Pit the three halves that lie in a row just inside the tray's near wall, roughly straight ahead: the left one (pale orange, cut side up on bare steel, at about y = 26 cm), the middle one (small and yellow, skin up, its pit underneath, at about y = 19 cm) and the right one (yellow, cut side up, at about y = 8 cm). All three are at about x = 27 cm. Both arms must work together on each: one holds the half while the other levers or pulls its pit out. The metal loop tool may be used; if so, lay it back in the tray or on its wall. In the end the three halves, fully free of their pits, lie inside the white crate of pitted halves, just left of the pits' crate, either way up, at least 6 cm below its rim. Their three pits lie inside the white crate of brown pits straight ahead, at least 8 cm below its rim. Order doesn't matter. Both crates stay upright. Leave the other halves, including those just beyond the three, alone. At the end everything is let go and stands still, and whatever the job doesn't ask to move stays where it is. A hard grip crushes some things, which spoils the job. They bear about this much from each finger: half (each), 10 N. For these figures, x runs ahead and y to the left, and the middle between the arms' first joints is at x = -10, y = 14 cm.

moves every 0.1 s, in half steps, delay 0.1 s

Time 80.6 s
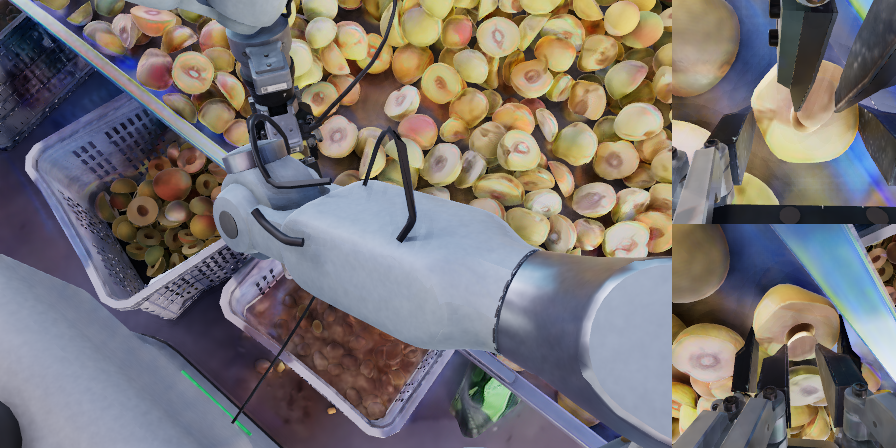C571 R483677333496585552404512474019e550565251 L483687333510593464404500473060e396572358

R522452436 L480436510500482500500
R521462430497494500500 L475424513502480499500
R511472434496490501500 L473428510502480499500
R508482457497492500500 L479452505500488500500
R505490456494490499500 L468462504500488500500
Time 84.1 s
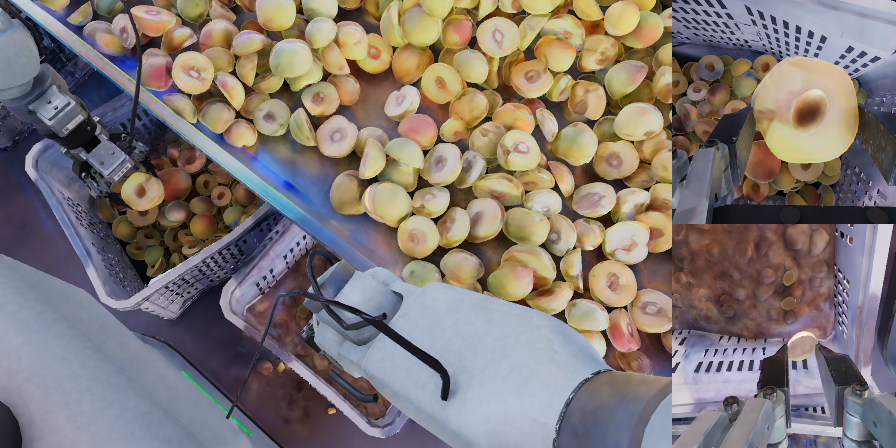C571 R494701281482597516434500425019e549554237 L422702331529593479437502423060e321605312

R512536489 L487550485
R511536492496500498500 L488550491498500504500e507512512
R512548496 L489564496e511512522
R514558492499498498500 L488574494
R510538493 L488548494
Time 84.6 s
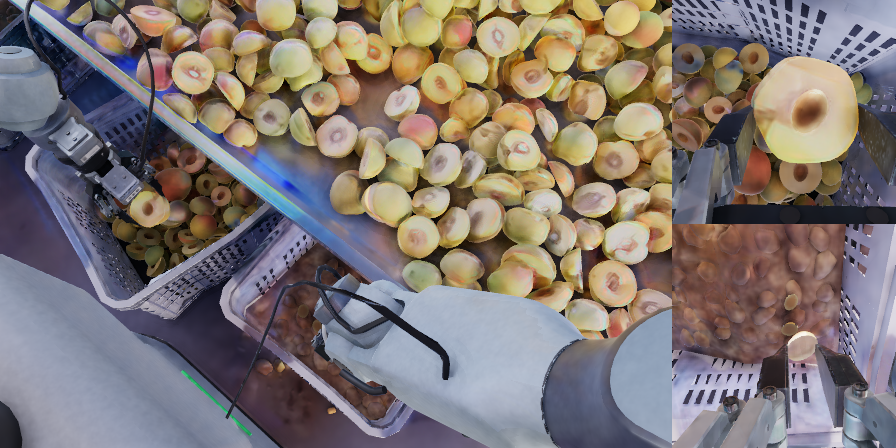C571 R497712279483597514436500423019e552562245 L420717329528594479437502423060e324606317

R508540494 L485550493498498504500
R507550500499498498500 L490564497
R509560496 L485576493
R507540500e513542510 L485552493
R506540498e516546505 L485552493
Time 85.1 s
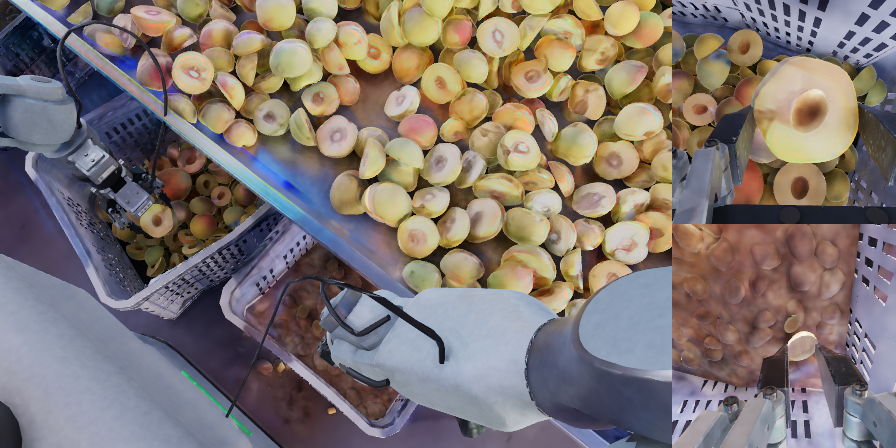C571 R498724278483598513438500422019e554573251 L418731329528594479437501422060e329605326

R504550502 L489564496
R504556502 L482572493
R504540502 L482552496
R506532501 L485542496
R506530501e510534500 L490540497
